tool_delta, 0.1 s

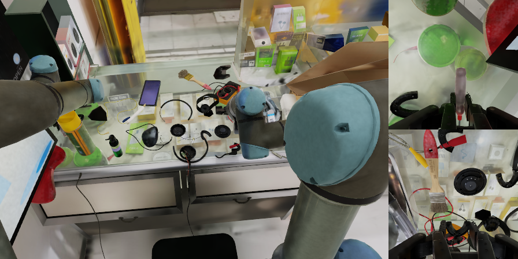R 140 737 643, -4 81 58, -100 0 -7, 39. L -544 813 630, -23 97 -4, -75 -20 -63, 16. Camera 831, 0 80 60, 100 0 0

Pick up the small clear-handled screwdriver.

R523448453503487503461 L500500500500500500484
